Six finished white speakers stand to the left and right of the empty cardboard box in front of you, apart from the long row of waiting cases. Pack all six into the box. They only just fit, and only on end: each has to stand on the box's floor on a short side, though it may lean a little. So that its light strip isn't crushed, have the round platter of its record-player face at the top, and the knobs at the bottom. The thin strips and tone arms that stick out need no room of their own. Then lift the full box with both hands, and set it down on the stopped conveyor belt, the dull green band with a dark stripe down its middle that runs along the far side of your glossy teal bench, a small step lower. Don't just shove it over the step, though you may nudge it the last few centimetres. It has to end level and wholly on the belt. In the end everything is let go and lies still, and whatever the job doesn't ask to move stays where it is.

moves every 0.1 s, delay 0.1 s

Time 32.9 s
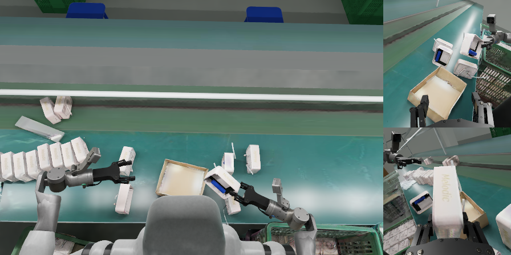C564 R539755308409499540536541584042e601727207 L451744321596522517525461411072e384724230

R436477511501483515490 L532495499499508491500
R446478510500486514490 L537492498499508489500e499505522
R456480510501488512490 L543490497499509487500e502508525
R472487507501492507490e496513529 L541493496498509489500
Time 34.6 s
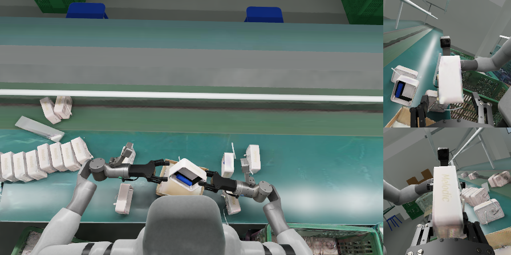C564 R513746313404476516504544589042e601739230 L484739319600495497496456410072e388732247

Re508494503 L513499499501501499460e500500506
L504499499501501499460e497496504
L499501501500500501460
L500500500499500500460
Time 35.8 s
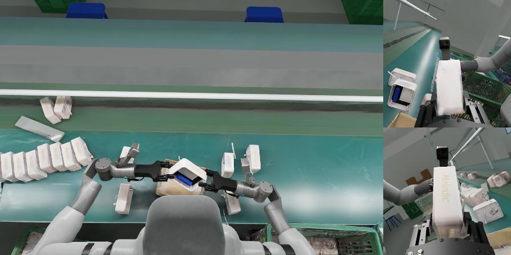C564 R513745314404477517505544590053e603738231 L488738318600495497495456410042e388733248

hold
R509503498500500500520
R518505496500500500520
R529518502494506494513 L500502502501502504490
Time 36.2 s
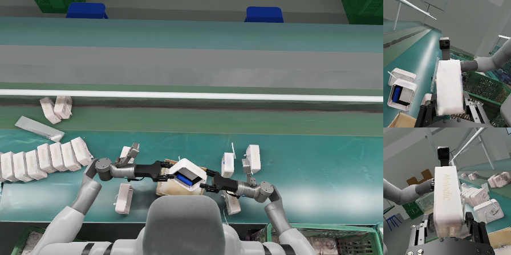C564 R515746313404476516504544590064e604737230 L488738318600495497495456410042e388732249

R534529508489512490500 L499504504503505509490
R528535512486518485500e519471475 L498506509507509517490e491483534
R518537514484523482500e514472472 L498508513510513524490e492478546
R515534509487524481500 L497509511514513529490
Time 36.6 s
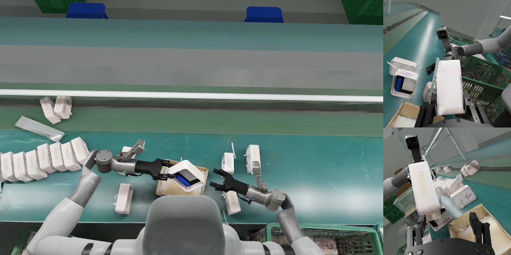C564 R528759319410501544537555575072e609728221 L487743320597519484493462408042e387728259

R516532506490525482500 L498508508517512530490
R518529504493526481500 L493508500520512528490
R518526502495527481500 L488508494522513525490
R517522501497527481500 L480509490519513518490e485467505
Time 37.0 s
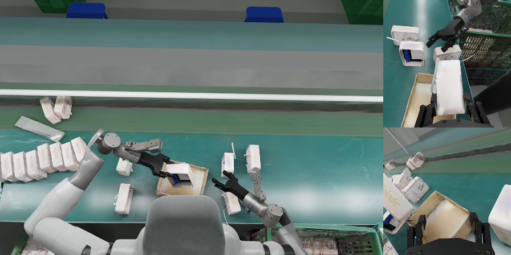C564 R535771323433527570572547551072e608722209 L485747322580556481489482402042e385720270

R516519502498527482500e468510470 L476507489515513511490e483467496
R515514502499525481500e463517476 L479507494510509507490
R514510503500525480500 L487504495506506504490
R511506503501521482500 L494501498503503501490
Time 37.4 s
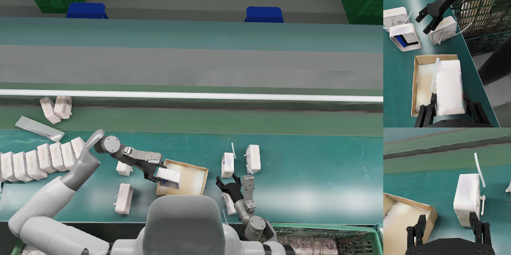C564 R546780325482544588598516511072e594727199 L476750318568571481474499403042e380709270

R506503504501517486500 L498500500e496487500
R504502503501511491500 Le496486502
R501502502501507495500 L498500501
R502502501500503497500
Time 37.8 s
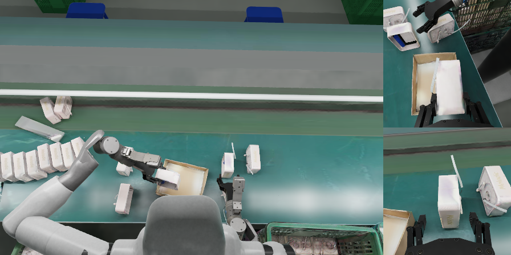C564 R548781326504544590600502495072e584733198 L476750318567572481474500404042e379706270

hold
hold
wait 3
R501504505 L502508497
R501509511 L504516494
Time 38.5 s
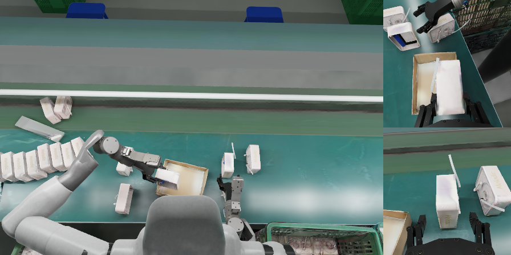C564 R548782327506544590600500493072e583735199 L476751318568571482474501403042e379706269

R502514517 L503532494
R502517521 L501542497
R502514517 L499544497
R502509513 L498541497
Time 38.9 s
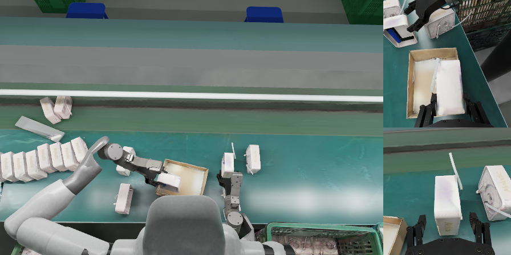C564 R549787334506544590600500493072e581739203 L476765317567572482473501404042e379709268

R501505506500500500460 L495535496
R500501502500500500460 L493531494
R500501500500500500460 L493524495e499499499
R500501500500500500460 L495520497e500499501
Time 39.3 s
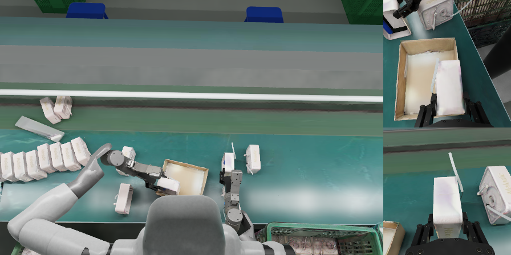C564 R549788335506544590600500494042e581741205 L474777315568571482473500404042e380712267

R500501500500500500460 L497515499
R500500500500500500460 L498514500
L500512499
L500510499
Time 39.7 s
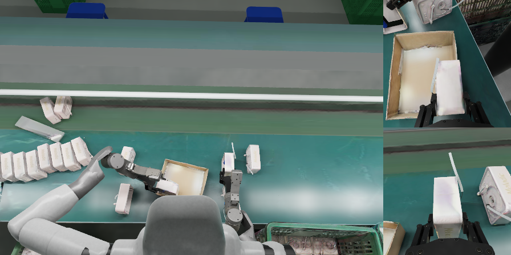C564 R549788335506544590600500494042e581741205 L473783315567572482474500404042e380712267

L500506499
L500503500
hold
hold
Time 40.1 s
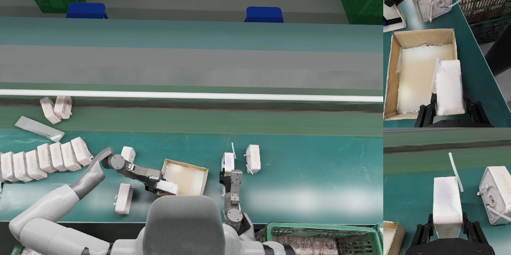C564 R549789335506544590600500494042e581740205 L474784315567571482474500404042e380712267

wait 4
R499491500500499500490 L500500500500500501514
R498482501501498500490 L500500500500500501510
R488472510504487498490 L497490500500500500509
R479470516505477497490 L493482501
R474471523508470496490 L492476504504495490500
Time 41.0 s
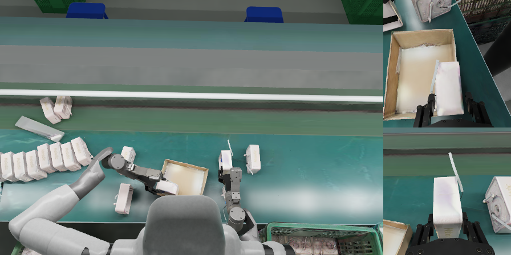C564 R544780338490542590599499512042e589738210 L472781315567572481474499404052e379710265

R469476525509466496490 L495475504509491480500
R464476519506465496490 L494486499510488476520
R459472514504466497490e525496547 L498493495510487474520
R450470504501466499490e515500548 L497499490509485474514
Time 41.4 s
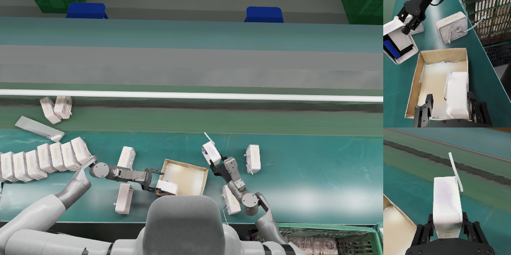C564 R530773344452537580584494553042e602736223 L473772317587549500489519402063e375705257

R445472495497466500490 L496501486508484475500
R447482489497468499490 L492503477506484479500
R451493488497471498490 L489503472505483482500
R461502488497477497490 L486504468502482486500
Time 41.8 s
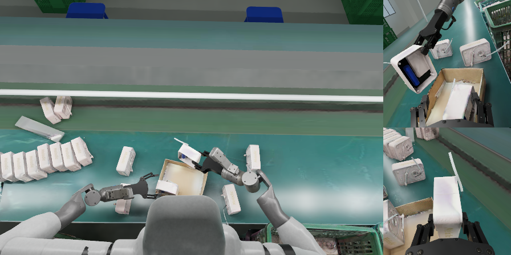C564 R508765340421540547550498587042e606736242 L471770312596514526521531407071e374703250

R467500491498481498490 L485504465500482488500
R479501494499488499490 L484503462499483491500
R486500498500493499490 L483503461498483492500
R494500499500496499490 L479503458496480493500
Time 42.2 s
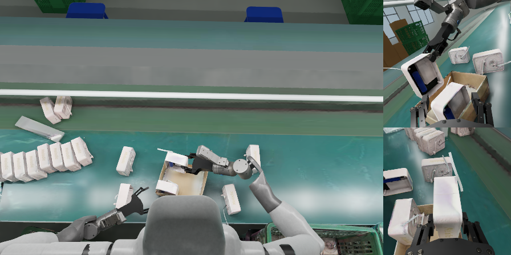C564 R497766336414544525528500596042e603738255 L464771300586498550549528417071e373703245

R497499501 L475505456494477494500
L469511458489474495500
L464515463485470495500e505504471
L462521477481471497500e503499476
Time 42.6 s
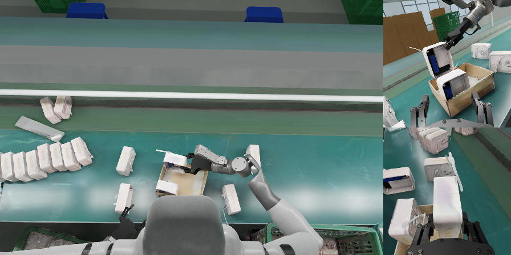C564 R496766336413544523526500597042e602738257 L451773285563498578577516438071e374703238

L461524489478472499500
L463523502478476501500
L467523507478479501500
L475518509482483501500
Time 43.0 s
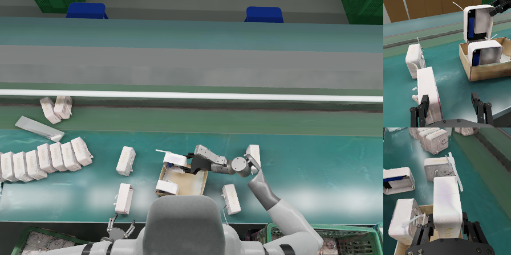C564 R496766336413544523526500597042e602738257 L433785283524529593597502475071e373700235

L482513509486487500500
L488507507491492500500
L493503505495495500500e499495499
L497502503498498500500e500498496
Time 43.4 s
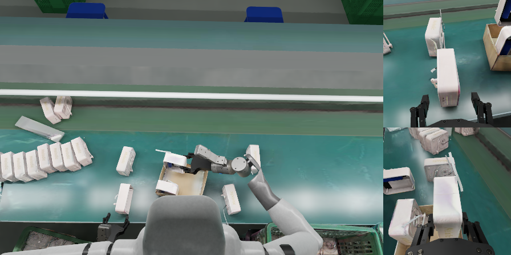C564 R496766336413544523526500597042e602738257 L427789286511543590599500488071e373697238

hold
hold
hold
R500510501
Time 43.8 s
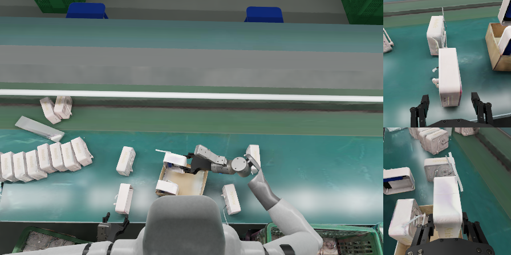C564 R496766336413544523526500597042e602738257 L427789286510544589599499489071e373697237

R499521502500501501490
R497532504
R496537505
R496532505
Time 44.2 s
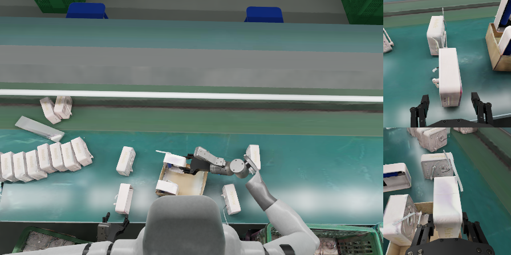C564 R495775338413543524527499596042e600740257 L427789286510544589599499489071e373697237

R496524505
R498518503
R499516501
R500513501
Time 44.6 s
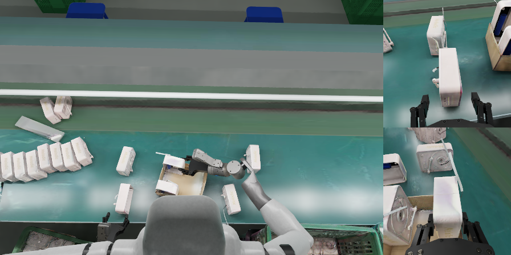C564 R494785340413543524527500596042e596742258 L427789286510544589599500489071e373697237

R500511500
R500505500
hold
hold
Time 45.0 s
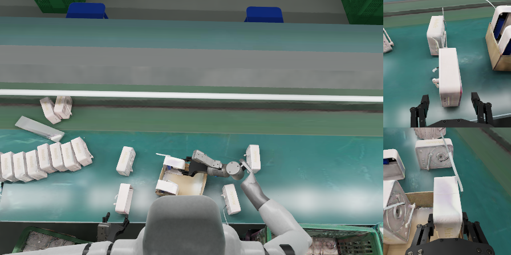C564 R494787340413543524527500596042e595743258 L427789286510544589599500489071e373697237

hold
R500501500500500500514
R500501500500500500511
R501501500500500500509
hold
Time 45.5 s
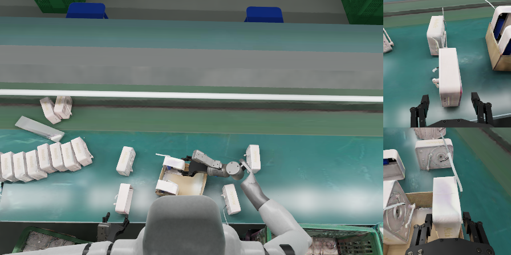C564 R493787340413543524527500596052e596742258 L427789286510544589599500489071e373697237

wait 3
R507492498
R513484497
R530482491500510501520
R545486484501519502520
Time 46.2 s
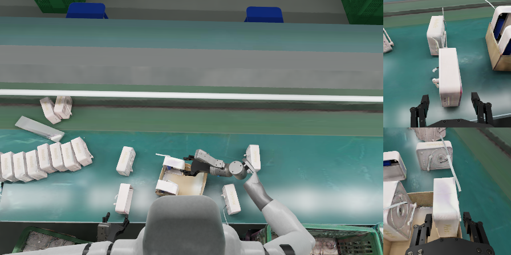C564 R499781340414542530532499595058e600739252 L427789286510544589599500489071e373697237

R551498473500522502513
R550503470500524503500
R547506464500523503500e516470432
R545506458500521503500e511466436
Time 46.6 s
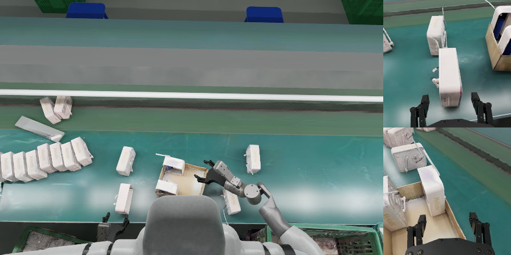C564 R519780330428537558562498578071e610729229 L427789286510544589599500489071e373697237

R544505454500519503500
R543506450499518502500
R542508445496519500500
R542509441493521499500
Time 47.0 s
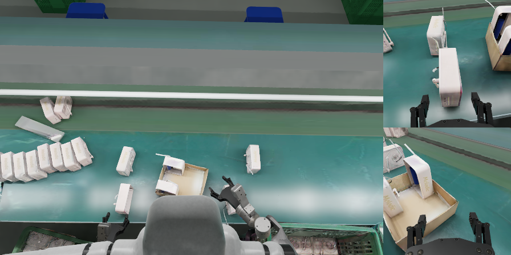C564 R537781312447534577582499557071e611713207 L427789286510544589599500489071e373697237

R538512440488522496500e487453454
R534514441485523494500e480456456
R527510452486520495500
R520509461488515496500
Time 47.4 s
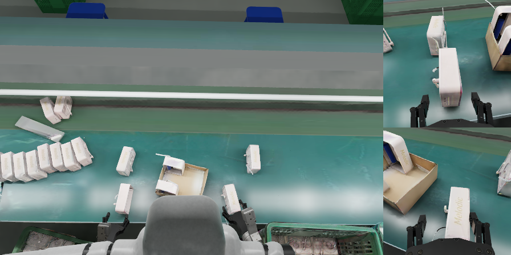C564 R551785291475550583596501529071e607698193 L427789286510544589599500489071e373697237

R513505475492510497500
R508503483494507499500
R503501492497503500500
R501501497
